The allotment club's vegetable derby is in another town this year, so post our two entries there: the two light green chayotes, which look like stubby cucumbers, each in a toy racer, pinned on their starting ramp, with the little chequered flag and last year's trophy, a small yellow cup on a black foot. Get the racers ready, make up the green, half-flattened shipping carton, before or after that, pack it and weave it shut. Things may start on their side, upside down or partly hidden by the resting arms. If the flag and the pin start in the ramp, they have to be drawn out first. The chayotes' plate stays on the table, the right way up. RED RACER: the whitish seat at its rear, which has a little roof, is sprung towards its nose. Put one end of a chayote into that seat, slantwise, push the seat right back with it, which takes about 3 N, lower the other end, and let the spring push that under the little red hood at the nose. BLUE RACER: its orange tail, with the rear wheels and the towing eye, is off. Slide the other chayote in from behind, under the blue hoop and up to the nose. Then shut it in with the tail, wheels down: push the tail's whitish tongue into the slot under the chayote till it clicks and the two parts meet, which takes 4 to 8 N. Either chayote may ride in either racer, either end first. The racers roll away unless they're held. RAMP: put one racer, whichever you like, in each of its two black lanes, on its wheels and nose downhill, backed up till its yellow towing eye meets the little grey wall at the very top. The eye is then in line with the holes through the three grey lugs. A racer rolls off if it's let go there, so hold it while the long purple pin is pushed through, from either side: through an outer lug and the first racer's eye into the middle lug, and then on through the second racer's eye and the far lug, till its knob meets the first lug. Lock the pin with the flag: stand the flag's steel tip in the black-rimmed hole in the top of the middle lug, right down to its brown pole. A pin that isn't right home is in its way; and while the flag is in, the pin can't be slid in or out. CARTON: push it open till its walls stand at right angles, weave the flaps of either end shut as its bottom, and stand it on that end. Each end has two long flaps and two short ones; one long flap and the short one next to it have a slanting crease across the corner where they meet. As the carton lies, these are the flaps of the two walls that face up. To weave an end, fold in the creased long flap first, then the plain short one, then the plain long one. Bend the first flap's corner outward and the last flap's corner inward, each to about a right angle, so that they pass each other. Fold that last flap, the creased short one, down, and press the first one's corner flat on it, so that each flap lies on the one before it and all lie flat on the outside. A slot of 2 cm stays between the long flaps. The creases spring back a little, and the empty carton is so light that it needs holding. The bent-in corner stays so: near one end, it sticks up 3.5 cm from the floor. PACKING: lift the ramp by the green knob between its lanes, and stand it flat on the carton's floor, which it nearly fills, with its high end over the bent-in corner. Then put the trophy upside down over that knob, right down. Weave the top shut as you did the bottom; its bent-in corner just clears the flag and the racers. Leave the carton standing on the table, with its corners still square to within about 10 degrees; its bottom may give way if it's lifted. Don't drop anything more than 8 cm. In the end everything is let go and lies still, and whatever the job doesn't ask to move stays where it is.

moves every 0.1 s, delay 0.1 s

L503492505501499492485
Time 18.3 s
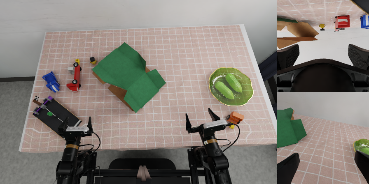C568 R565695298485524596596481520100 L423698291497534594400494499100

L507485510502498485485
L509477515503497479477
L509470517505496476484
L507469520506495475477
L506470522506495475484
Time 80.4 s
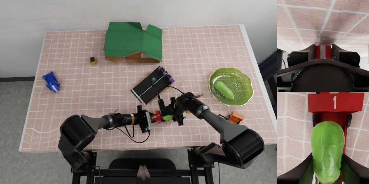C568 R541722299498600498477501597040 L516725296580557516481500598032

R505507510506502483490 L497502500
R506504509505501488490 L497502500
R506503508503501492490 L498502500
R501502506502501495490
R496502504501501496490
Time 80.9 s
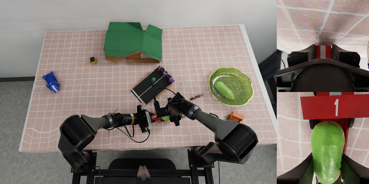C568 R540723300511599503478499597040 L516725296580558516480500598032

R491502503501501497490
R487502502
R486501501
R485501501
R491501502
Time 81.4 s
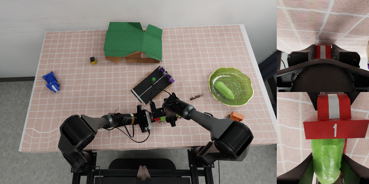C568 R535723299513599503478500598040 L515726296580558516480500598032

R496502503
R497501504501500499523
R497501505501500499523
R497501505501500499519
R497501505
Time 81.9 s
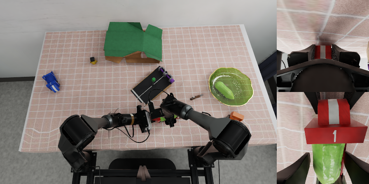C568 R534723299514599503478501598060 L515726296579559516480500598032

R498501505
R498501505
R498501506
R498501506
R498501506
R498501506
R498501506
R499501505
R499500503
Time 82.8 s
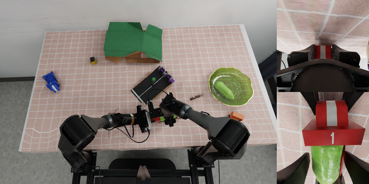C568 R534723299515599503478500598061 L515726296579559516480500598032

R499500502
hold
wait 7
R500486505501502504500
R500472510502505508500 L500499499
R500473509501505507500
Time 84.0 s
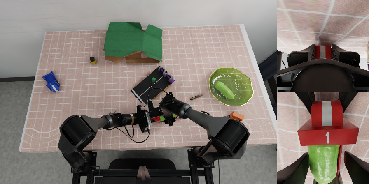C568 R534722301514599504480499598061 L515726296579559516480500598032

R500468509501505508500
R500464510501506509500 L499501499
R500470507501504508500 L499502499
R503476512501507512500 L499501499
R506480519501510515500 L499501499
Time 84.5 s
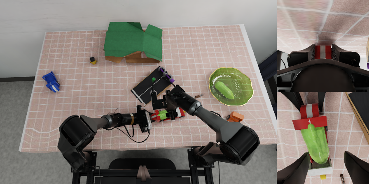C568 R534710306504600507488494599061 L515725297580558517480500598032

R507480526502513519491 L499501499
R505480529503514521491 L499502499
R504482531504514522491 L499502498
R504484532505514522495 L500501498
R504486533505514522492
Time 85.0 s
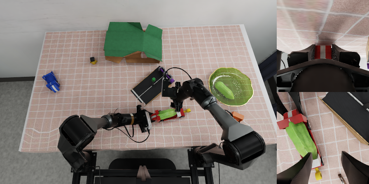C568 R538705316482598509510493599050 L515725296580558517480500598032

R504488533506514522494
R504492531505513520500 L499486499
R504497528504512518500 L498471500
R503501521502510514500 L497468500500499500490
R504503522502511515500 L484479506501492499490
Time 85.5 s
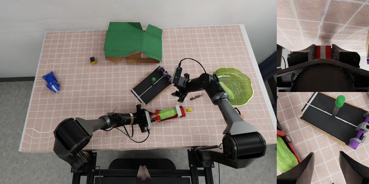C568 R541701328460589521531492595043 L515720296580557516480501598032

R506504526503513518500 L472489513502484497490
R508506530503514520500 L462501517502479496490
R508506532504515520500 L459506518503477495490
R505504522503510514500 L460506518504477494490
R503502511502506507500 L462503518504478494490
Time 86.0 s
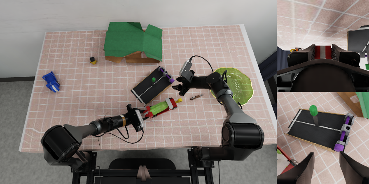C568 R543703339444577532549498587043 L503717299577553535459500591032

R501501503501502503500 L473500515503484495490
L479502515503488496490
L483504514503491497490
R501501499 L484507513502492498490
R501501499 L486508511501493499490
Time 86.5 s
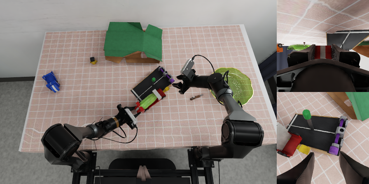C568 R544703341443574535551498586043 L493718305571547552441500581032

L489508508500495499490
L492507508
L494508507
L496508507
L498508506
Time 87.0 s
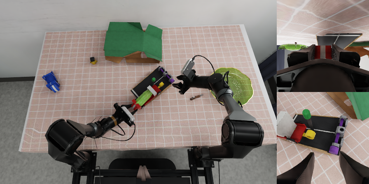C568 R544704341443574536552499586043 L489720309568546557436500577032

L500507507
L501505507
L502502505
L503501503
L503500502
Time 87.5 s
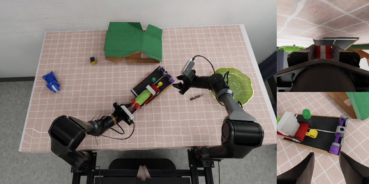C568 R544704341442574536552499586043 L488722311568546557436501576032

L503500502
L503500502
L503500502
L503500502
L502501502
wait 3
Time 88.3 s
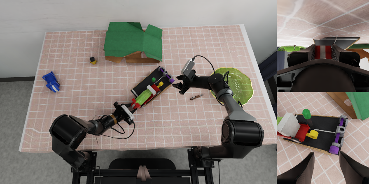C568 R544704341442574536552499586043 L489722311569546556436500577032

hold
R501506503499508499500 L500504502
R501512507499517499500 L500508504
R502516511498524498500 L500508504499499500490
R501516513499526499500 L499506504
R498517515499522499500 L500505503
